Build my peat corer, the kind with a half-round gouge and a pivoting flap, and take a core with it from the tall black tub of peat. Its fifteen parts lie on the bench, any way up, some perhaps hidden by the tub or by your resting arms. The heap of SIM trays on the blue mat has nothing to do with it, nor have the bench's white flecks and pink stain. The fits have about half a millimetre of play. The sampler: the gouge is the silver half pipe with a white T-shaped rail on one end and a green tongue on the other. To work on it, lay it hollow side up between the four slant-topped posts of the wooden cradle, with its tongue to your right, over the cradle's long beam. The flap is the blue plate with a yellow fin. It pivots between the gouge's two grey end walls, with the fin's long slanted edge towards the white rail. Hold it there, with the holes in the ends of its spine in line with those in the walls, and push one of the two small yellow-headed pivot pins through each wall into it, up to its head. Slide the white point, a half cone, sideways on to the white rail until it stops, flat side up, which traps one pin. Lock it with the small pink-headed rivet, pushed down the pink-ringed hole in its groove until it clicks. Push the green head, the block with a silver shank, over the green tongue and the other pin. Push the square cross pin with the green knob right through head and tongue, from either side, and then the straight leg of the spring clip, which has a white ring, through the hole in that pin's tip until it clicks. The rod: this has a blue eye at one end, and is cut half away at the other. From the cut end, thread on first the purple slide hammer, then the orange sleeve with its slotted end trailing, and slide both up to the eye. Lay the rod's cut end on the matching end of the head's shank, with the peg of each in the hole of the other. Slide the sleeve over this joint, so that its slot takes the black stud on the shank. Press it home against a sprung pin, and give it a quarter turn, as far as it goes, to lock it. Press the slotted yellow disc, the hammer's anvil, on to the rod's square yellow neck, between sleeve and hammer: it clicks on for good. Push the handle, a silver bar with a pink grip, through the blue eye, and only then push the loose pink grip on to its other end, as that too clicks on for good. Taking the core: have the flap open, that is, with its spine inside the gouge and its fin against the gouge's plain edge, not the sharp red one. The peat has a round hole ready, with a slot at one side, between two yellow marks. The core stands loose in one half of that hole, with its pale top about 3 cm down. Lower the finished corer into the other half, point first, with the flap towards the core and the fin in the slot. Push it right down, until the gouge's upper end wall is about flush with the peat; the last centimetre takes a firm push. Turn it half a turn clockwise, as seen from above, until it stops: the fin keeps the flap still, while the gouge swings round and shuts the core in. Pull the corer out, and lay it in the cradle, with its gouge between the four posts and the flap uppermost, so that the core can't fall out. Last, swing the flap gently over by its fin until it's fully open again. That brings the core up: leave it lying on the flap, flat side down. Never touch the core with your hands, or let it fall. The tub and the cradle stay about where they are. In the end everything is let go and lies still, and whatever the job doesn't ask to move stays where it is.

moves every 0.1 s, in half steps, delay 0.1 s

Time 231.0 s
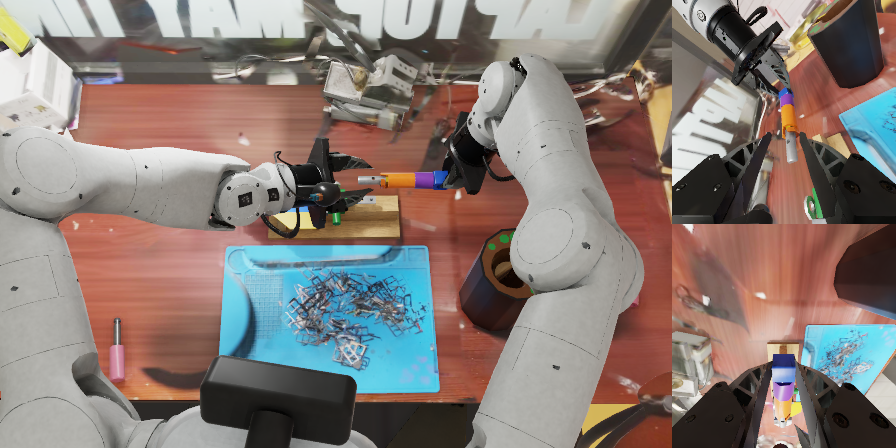C565 R552743388473596499500499400026e567652315 L521734385584543534495567426042e419647335

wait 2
L457530499492496513500e487490494
L371582490477488536500e465472481
L346586486472484541500e460468478
L416538493485490521500e478480487
L484502502
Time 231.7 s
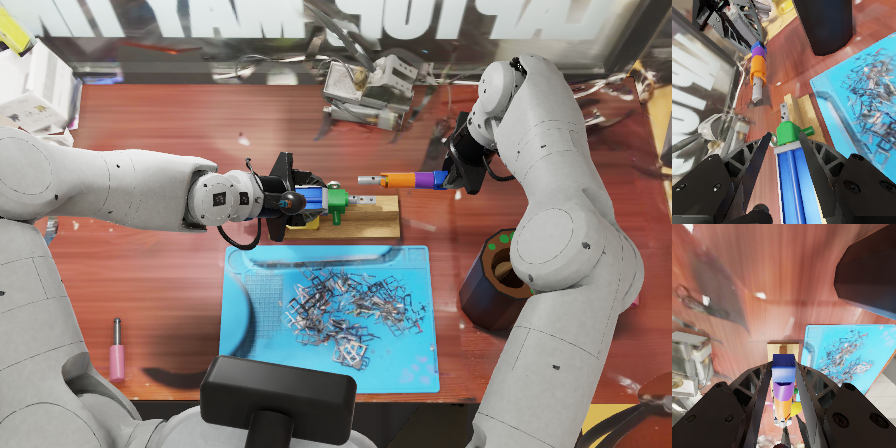C565 R552743388473596499500499400026e567653315 L499747383569565532488554417042e414643332

hold
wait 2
R500530502e495522505
R500586500e484568513
R497606492496498503490e479582511
R494562489e485552506
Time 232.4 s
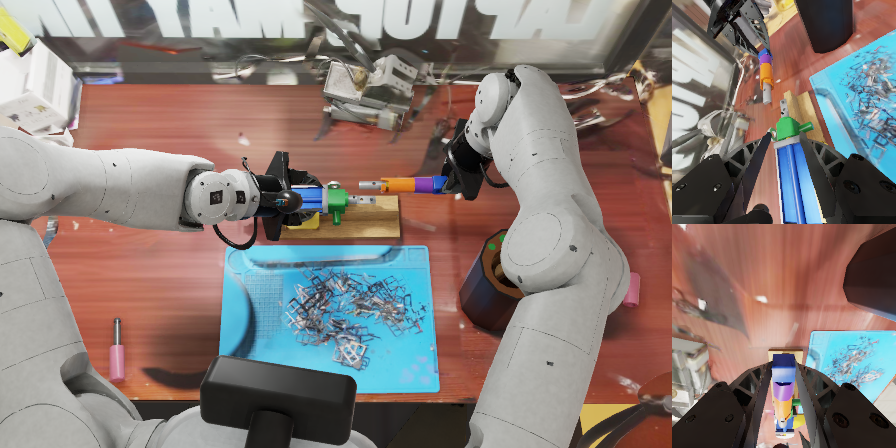C565 R553753388473596499500500400026e566658316 L499747383570564532488554417042e414643332

R498514498
hold
hold
hold
R500502500
R500506500502500502490
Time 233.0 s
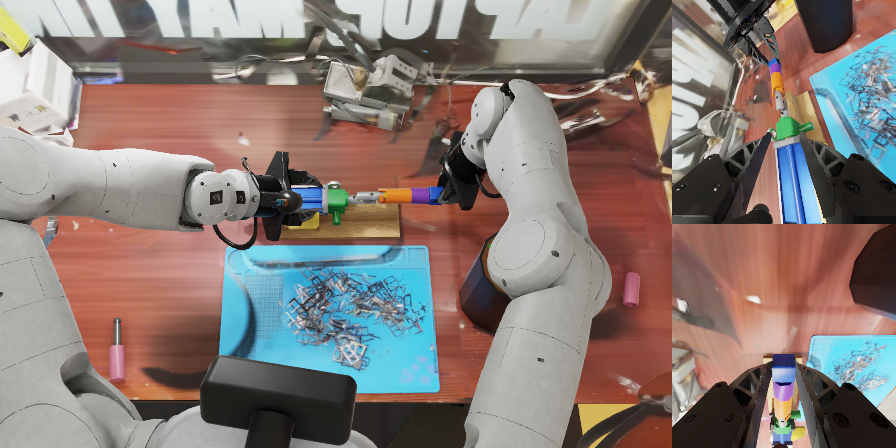C565 R552758388473596498501498400026e564664316 L499747383570564532488554417042e414643332

R498510498
R499506496
R500506498
R500510498
R500508498
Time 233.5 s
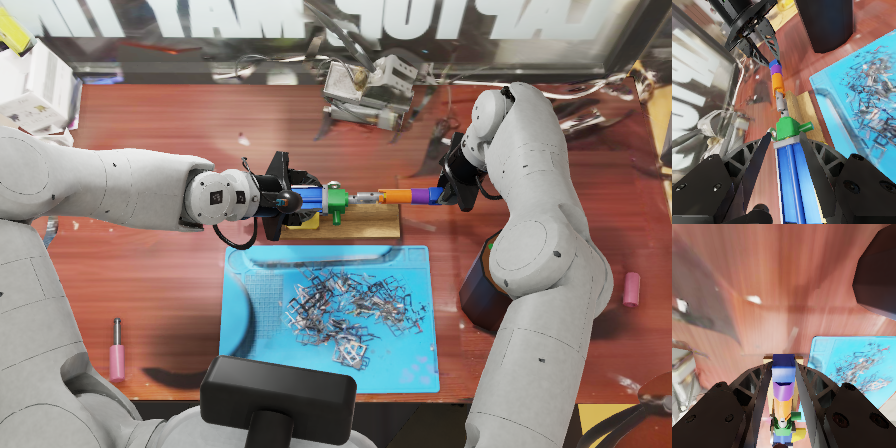C565 R552759388472596499501499400026e564664316 L499747383570564532488554417042e414643332

R498508498
R498508500
R498510500
R498508498
R498508498
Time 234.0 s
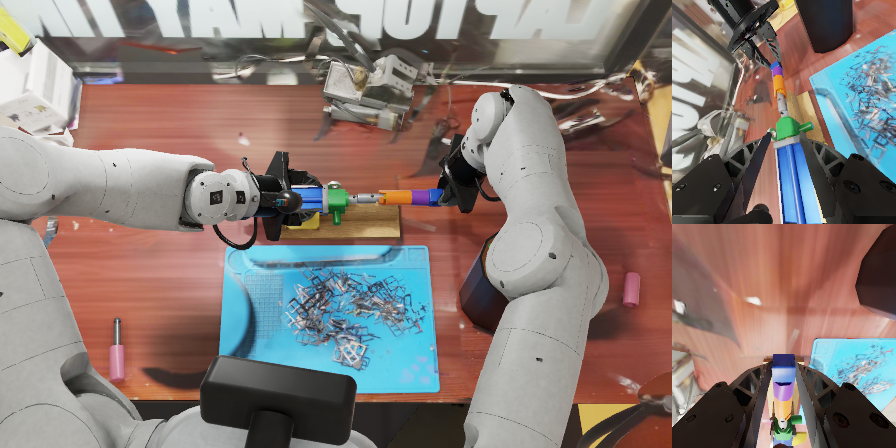C565 R552761388472596499501499400026e564666316 L499747383570564532488554417042e414643332

R498508498
R498510498
R500510498
R500506498
R500504498
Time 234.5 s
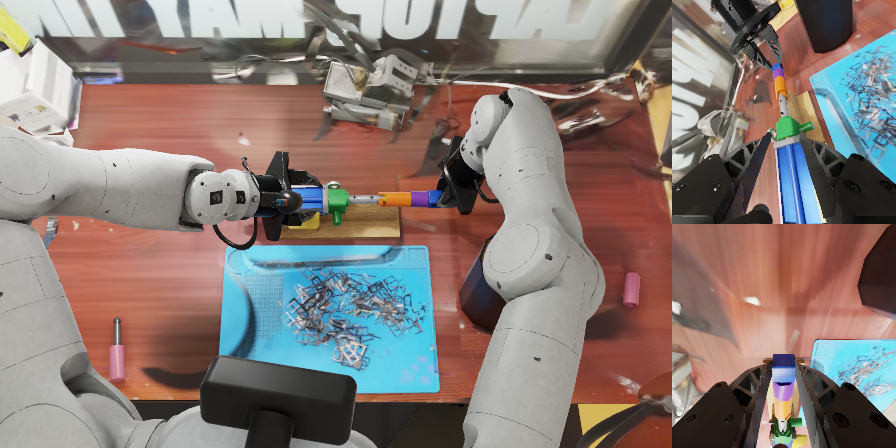C565 R552762388472596499501500400026e563667316 L499747383570564532488554417042e414643332

R500504498
R500504498
R500504498
R500504498
hold
R500500500
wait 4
L517500503502498502500e513502504
L558506511507492503500e545508517
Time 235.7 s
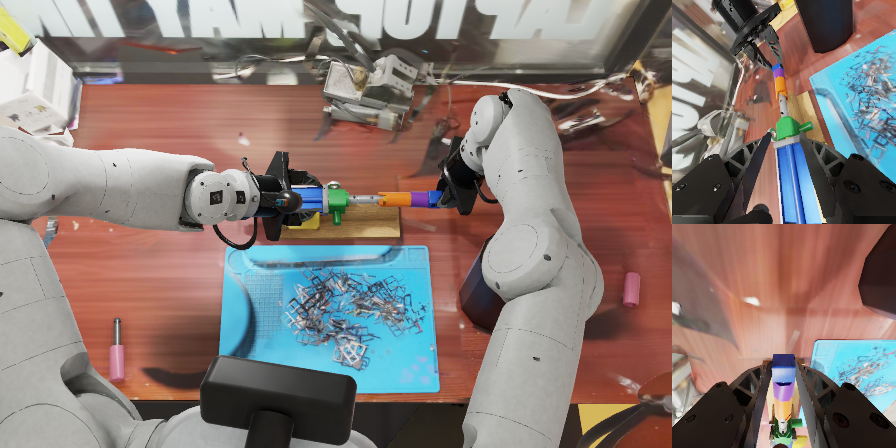C565 R552763388472596499501499400026e563667316 L500748384569565533489554417042e418644333

L606510508510486502500e582518530
L633518485511488504500e602526531
L628520464507492505500e599528523
L589516464503496504500e569522512
L541508479e531510503
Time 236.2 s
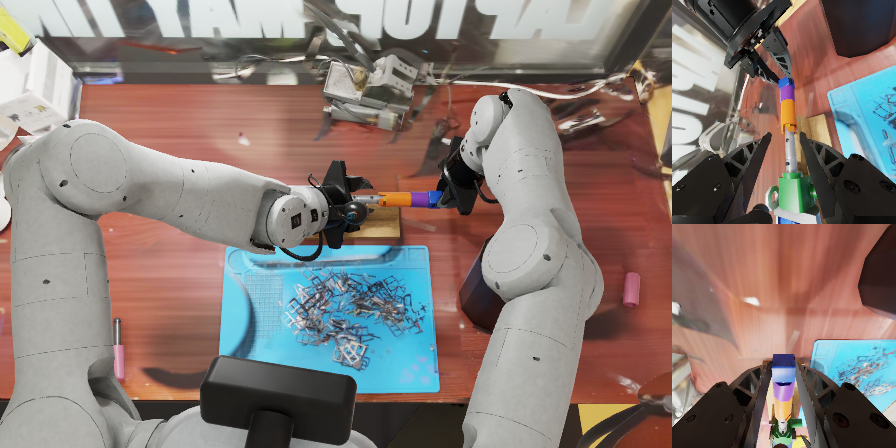C565 R552763388472596499501499400026e563667316 L526751382562564546496561420042e434647338

L509502495
hold
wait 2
L505508507505496503500e512510502
L518528522516484510500e537538506
L530542522521478515500e557560505
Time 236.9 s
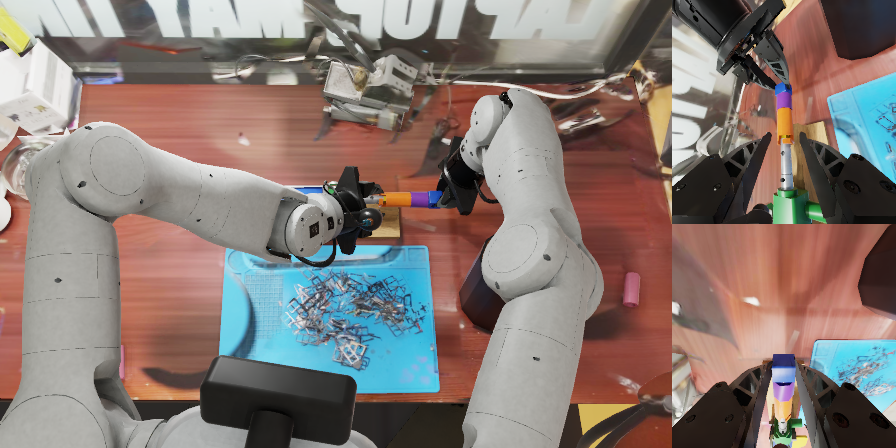C565 R552762388472596499501499400026e563667316 L527752384558564551497564423042e438650338

L533538503514486512500e551554502
L521520493505496503500e524526500
L506506497
hold
hold
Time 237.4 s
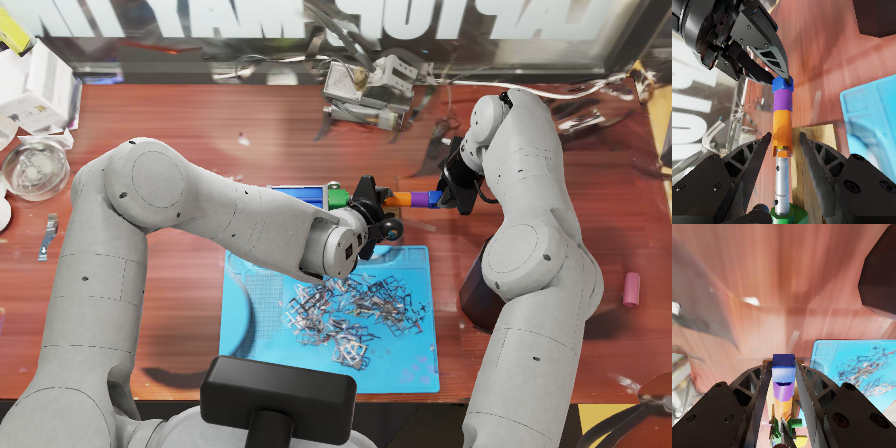C565 R552762388472596499501499400026e563667316 L532758386549562561500570428042e446658339

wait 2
L502502502500500500495
L505506505500500500495
L505508503
L505506503
L505506503
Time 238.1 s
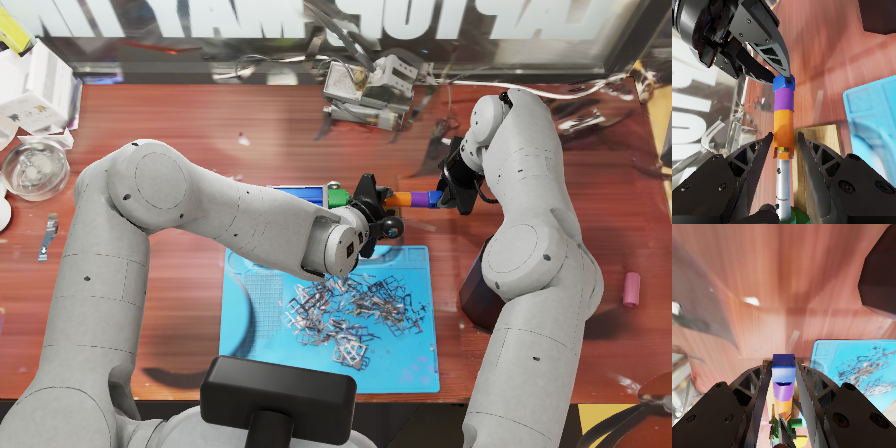C565 R552762388472596499501499400026e563667316 L532758387549562561500570428038e447659339

L507506503
L506506501
L504506501
L504506501
L505506503
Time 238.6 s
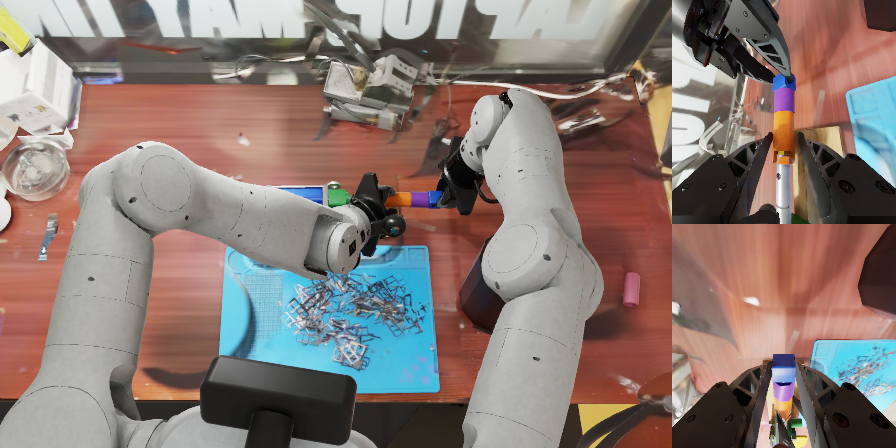C565 R552762388472596499501499400026e563667316 L533760388549562561500570428038e448660339

L507506503
L505506503
L504506501
L504504501
L504502499498500500462
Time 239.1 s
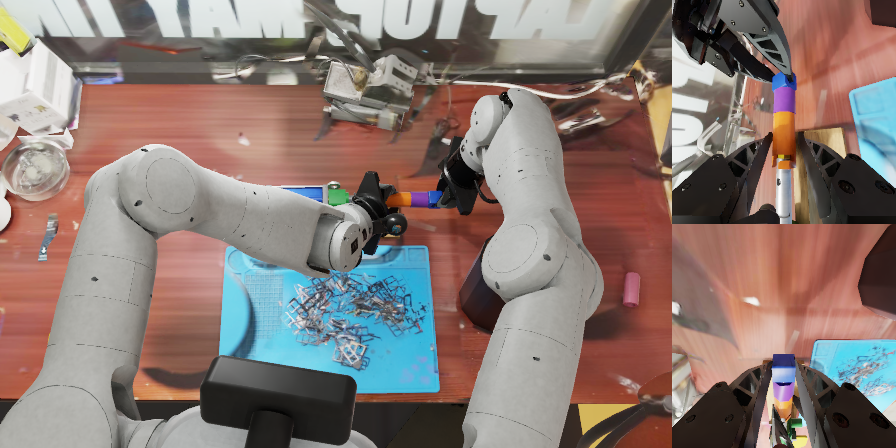C565 R552762388472596499501499400026e563667316 L534761389549562561500570428038e449661339

L502502498500500500462
L502500500500500500475
L502500498500500500475
L502500498500500500475
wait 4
L502500498486500500490
L502500498472500500490
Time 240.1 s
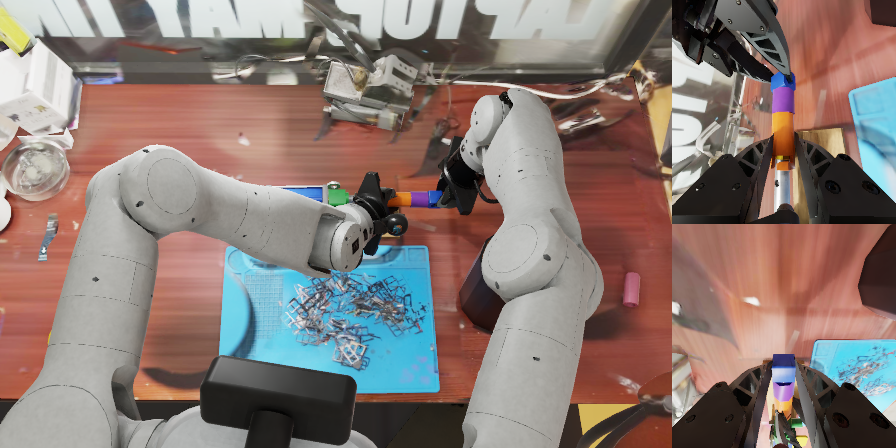C565 R552763388472596499501499400026e563667316 L534761389549565558500567426026e448660339

L502498500465500499490
L500498500465500497490
L500498500467498497490
L500498500467498499490
L502498500465498499490
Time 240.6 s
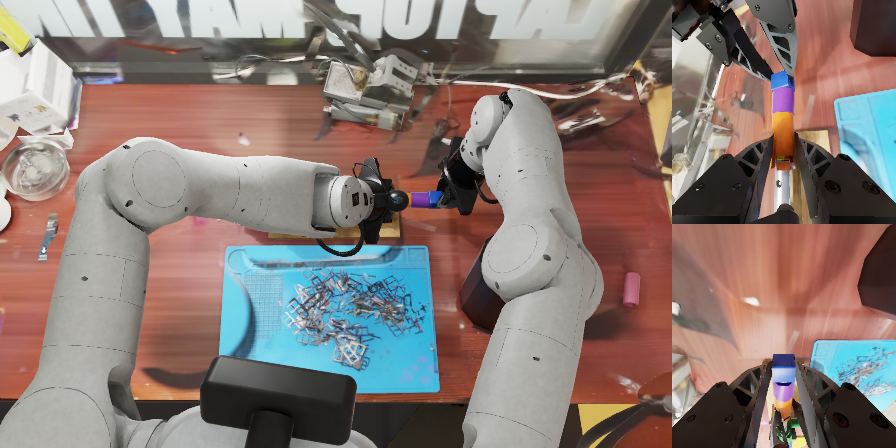C565 R552763388472596499501499400026e563667316 L534761388549580535501540408026e447658339

L502498502465498499490
L502498502467500499490
L502498502467500499490
L502498502467498499490
L502498502467498497490
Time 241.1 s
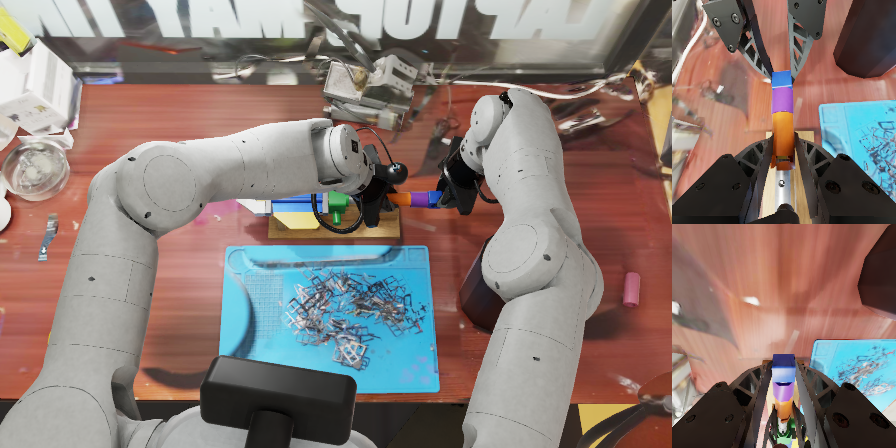C565 R552762388472596499501499400026e563667316 L534761388548587509501509400026e450660338

L504500501481498497490
L505500503
hold
hold
hold
L502498502516500500490
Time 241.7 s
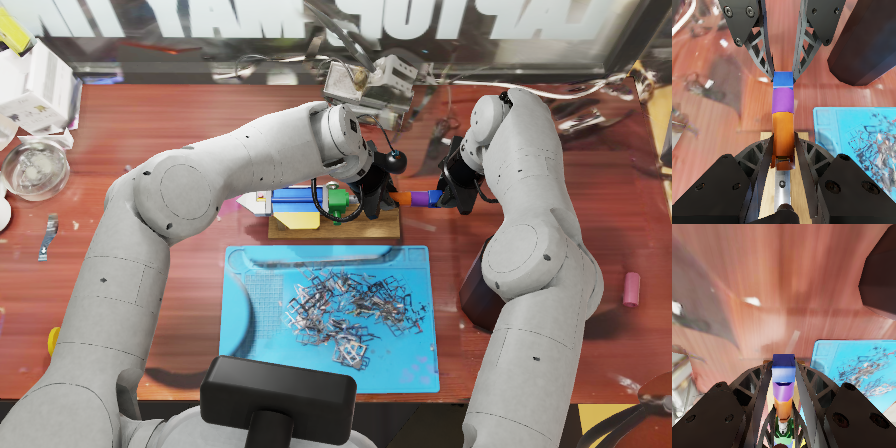C565 R552762388472596499501500400026e563667316 L534762388549587502502501400026e452663338

L500498502533500501490
L498496502539502502490
R495500497 L498496500538502500490
R495500497 L498498500536502500490
R495500497 L498498500536502500490
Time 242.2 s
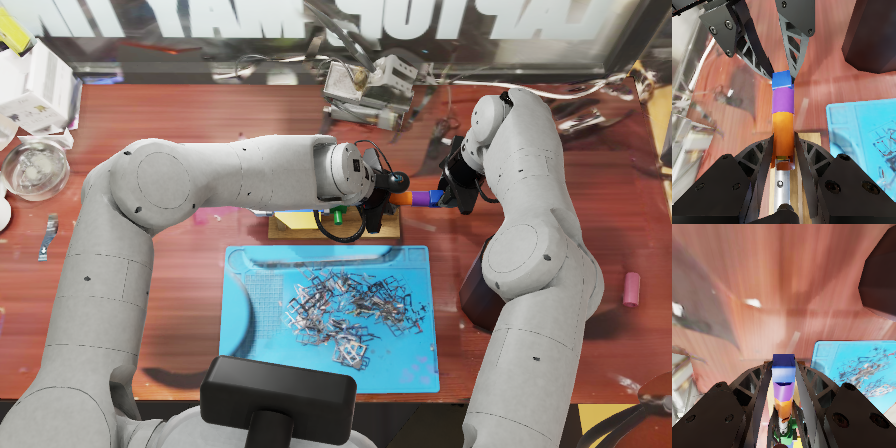C565 R553762388472596500500500400026e563667316 L534761388549582530502534406026e448658339

R496502499 L498498500536502500490
R496502499 L498498498536502500490
R496502499 L498500498537502502490
R498502498 L500500498537502502490
L500500500537504502490
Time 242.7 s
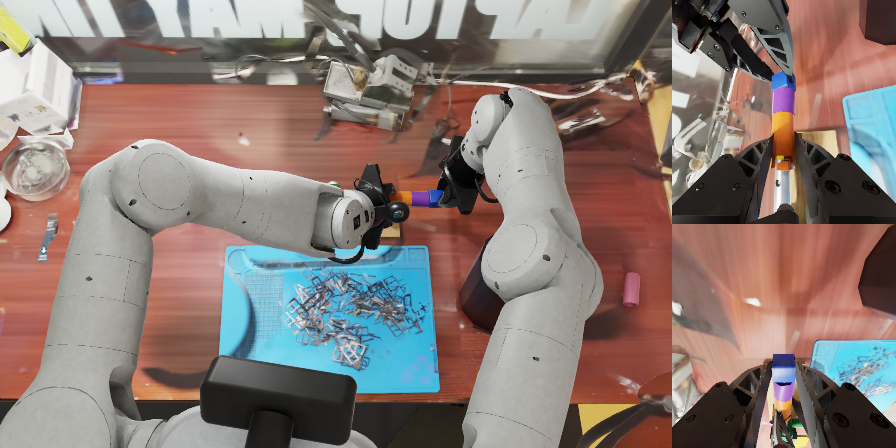C565 R552762388472596499500500400026e563667316 L534761389548567556501564423026e448659339

L500502498538504500490
L500502498522502501490
L499504496
L500500500
hold
